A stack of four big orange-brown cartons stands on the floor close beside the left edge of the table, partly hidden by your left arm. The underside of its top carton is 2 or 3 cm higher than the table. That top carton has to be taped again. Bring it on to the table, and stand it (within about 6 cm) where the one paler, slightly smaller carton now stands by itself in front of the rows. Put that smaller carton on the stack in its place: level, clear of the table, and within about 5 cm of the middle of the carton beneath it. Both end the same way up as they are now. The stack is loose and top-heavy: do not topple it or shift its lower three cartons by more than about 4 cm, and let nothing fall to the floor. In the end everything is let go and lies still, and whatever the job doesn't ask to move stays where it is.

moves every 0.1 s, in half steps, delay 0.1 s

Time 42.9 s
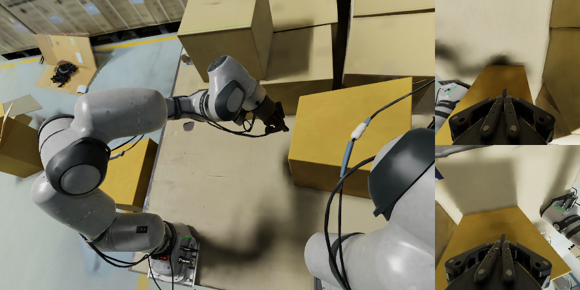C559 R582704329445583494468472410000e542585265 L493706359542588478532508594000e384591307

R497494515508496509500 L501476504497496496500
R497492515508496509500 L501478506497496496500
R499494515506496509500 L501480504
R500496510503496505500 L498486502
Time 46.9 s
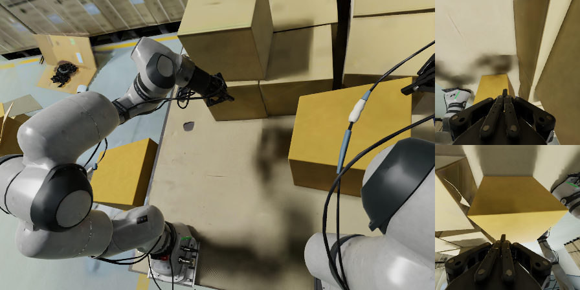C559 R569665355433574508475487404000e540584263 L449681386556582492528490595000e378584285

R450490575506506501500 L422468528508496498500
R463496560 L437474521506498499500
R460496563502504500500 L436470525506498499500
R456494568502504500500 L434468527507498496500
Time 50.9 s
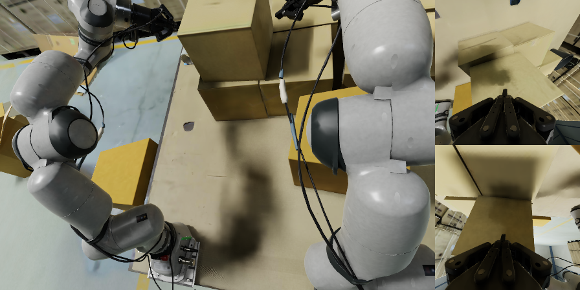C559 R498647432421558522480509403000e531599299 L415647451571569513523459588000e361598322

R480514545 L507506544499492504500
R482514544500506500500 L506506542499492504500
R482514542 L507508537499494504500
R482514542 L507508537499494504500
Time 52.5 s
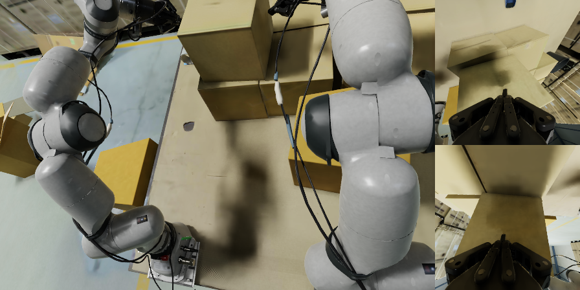C559 R494649440422557524477510403000e530603305 L417648458570570515521460589000e361603328

R501498496
R499500494
R499500494
R499500494
R499500494
R499500494
R499500494
R499500494
R484500499 L517498493
R468500502 L533498489
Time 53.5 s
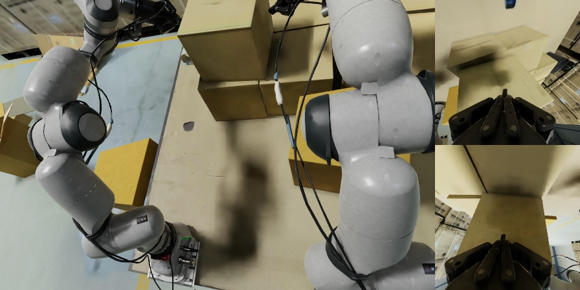C559 R494649440422557524477510403000e529603305 L417648459570570515521460589000e362603328

R458500506 L542500486
R455500511 L546500483
R462500514 L543502481
R469500516 L538502478
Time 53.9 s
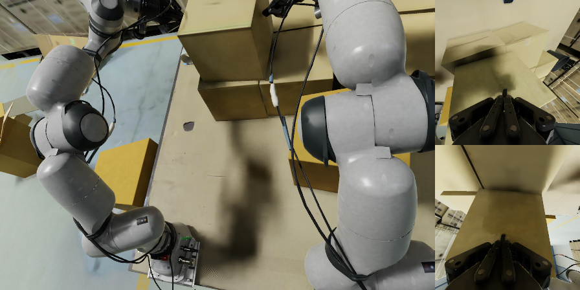C559 R488648440421558523479509403000e528603305 L424647458570570516521459589000e363603328

R475490517 L532492477
R471478518 L540480474
R469454518 L542456473
R469432516 L543434471
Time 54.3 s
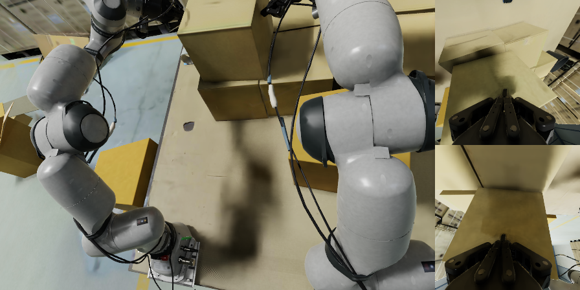C559 R488647440422557523477509403000e527603305 L424647459569570517520459589000e364602327

R448428504 L521428461
R429434490498498500500 L502432451498504498500
R405446472496496501500 L477444435496504499500
R388456459494496501500 L463454426494504499500
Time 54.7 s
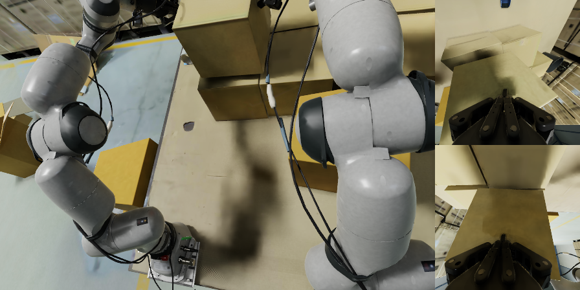C559 R485640441422557525476509403000e527603304 L421639458567571520519457588000e364601325

R394464460494496501500 L469466425491506498500
R393476456494496501500 L468478419493508495500
R395484454495498503500 L469488416493508495500
R392490450495500503500 L464492411495508495500
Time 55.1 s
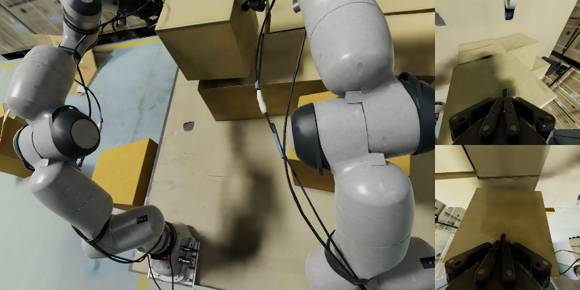C559 R471636436420557520478505402000e523600301 L408635453564574521517459590000e362596319

R415492460 L489492423496510493500
R412490456496502501500 L486490419496510493500
R409490453 L484492418496510493500
R398488447496500501500 L473492414497510495500
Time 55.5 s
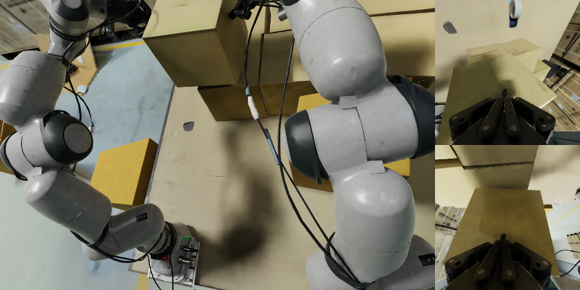C559 R462636432420557519478502402000e521598299 L399635449563575521517460590000e361593314

R414490456 L489490423496510493500
R411490454496500501500 L486490421496510493500
R409490453 L484490422496510493500
R398490449496502501500 L473490418496510493500
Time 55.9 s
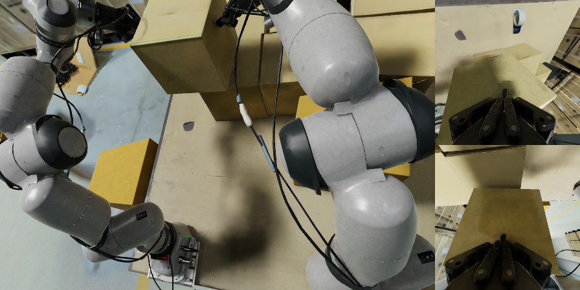C559 R451636426419556516479498402000e518596295 L387635442561576521517461590000e360591309

R414490458 L492490428498510492500
R411490454498502500500 L488488427498510492500
R411490452496502501500 L487488425498510492500
R402490448 L478490419498510492500
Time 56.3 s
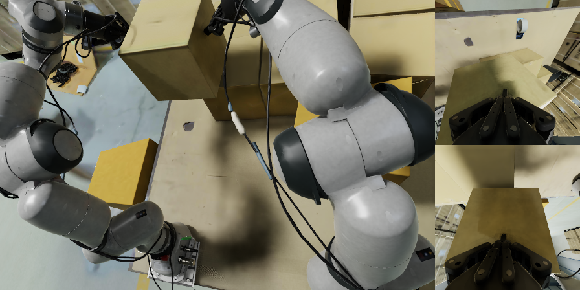C559 R441636421418556515479495402000e516595292 L377635438560577522517461590000e359589305

R418490457 L494490430498510490500
R414490456498500500500 L492488428498510490500
R411490454496500501500 L488488429498510490500
R402488450 L479488425498510492500
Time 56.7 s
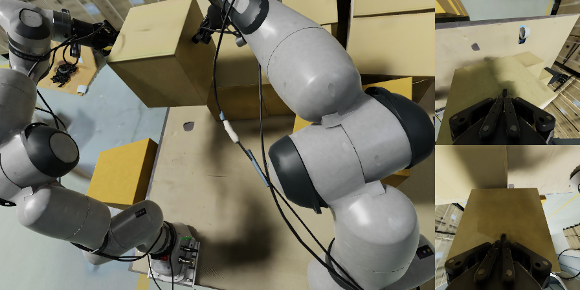C559 R430636415418555513479492403000e514594290 L366635431559578522517462591000e358588301

R419488461 L495488434498510492500
R414488458498502500500 L493490432498510492500
R411490454498502500500 L490492431498510492500
R402490450496502501500 L479494425498510492500
